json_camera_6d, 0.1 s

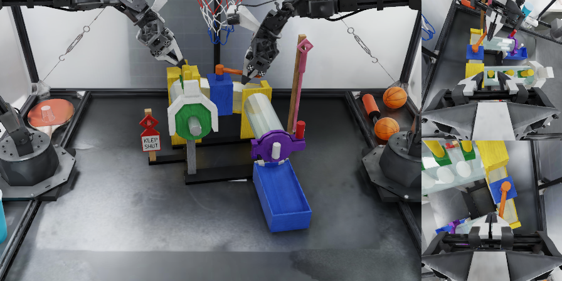R 84 -151 1092, -43 67 60, 19 -59 79, 0. L -67 -185 1051, 66 64 39, 14 41 -90, 37. Camera 729, 0 -81 -59
{"right": {"position": [0.084, -0.151, 1.092], "rotation": [-0.884, -0.451, -0.123, 0.189, -0.585, 0.789], "gripper": 0.000}, "left": {"position": [-0.067, -0.185, 1.051], "rotation": [0.736, -0.652, -0.180, 0.140, 0.408, -0.902], "gripper": 0.037}}

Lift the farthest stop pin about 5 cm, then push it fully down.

{"right": {"position": [0.093, -0.154, 1.108], "rotation": [-0.887, -0.451, -0.098, 0.203, -0.573, 0.794], "gripper": 0.000}, "left": {"position": [-0.064, -0.174, 1.057], "rotation": [0.749, -0.639, -0.174, 0.137, 0.406, -0.903], "gripper": 0.036}}
